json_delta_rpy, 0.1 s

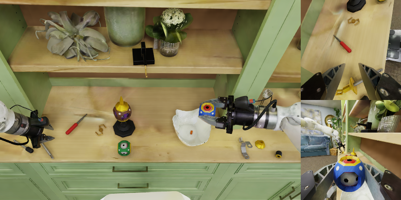R 487 -211 270, 27 95 -16, 96 -27 3, 54. L 534 381 67, 34 -34 -88, -94 -23 -27, 35. Camera 2 2 909, 65 -4 -76, -3 -100 2

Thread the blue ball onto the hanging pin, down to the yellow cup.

{"right": {"grip": 0.56}, "left": {"position": {"x": -3.1, "y": 6.8, "z": 1.6}, "rotation": {"roll": 2.6, "pitch": 0.3, "yaw": -3.1}}}
